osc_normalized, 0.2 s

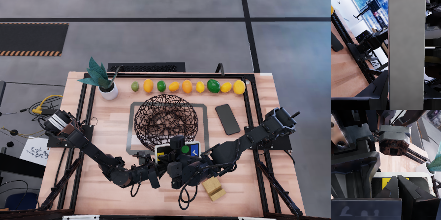R -162 31 287, 27 83 -49, 84 5 54, 0. L -175 -2 249, 35 -94 1, -52 -19 83, 13. Camera -308 14 1038, 41 1 -91, 1 -100 0

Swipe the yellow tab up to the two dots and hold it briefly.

[0.006, -0.059, -0.007, 0.000, 0.000, 0.000, 1.00, 0.000, 0.000, 0.000, 0.000, 0.000, 0.000, 1.00]
